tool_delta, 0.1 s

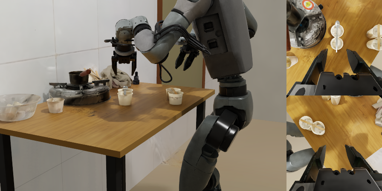R 150 226 1469, -47 85 -25, -46 1 89, 49. L -64 215 1276, -2 87 50, 100 1 3, 49. Camera 334, 0 23 97, 100 0 0

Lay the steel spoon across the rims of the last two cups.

R500500500500500500501 L500500498499500498501
